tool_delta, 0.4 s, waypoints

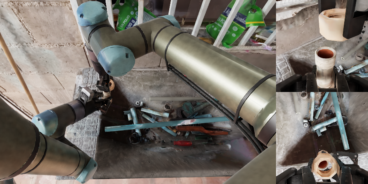R -109 558 383, 0 100 0, -17 0 -98, 46. L -131 660 389, 49 56 67, 78 7 -63, 33. Camera 892, 1 85 53, 100 -2 0

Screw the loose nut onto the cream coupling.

R495501500500500500459 L502504500501504495467
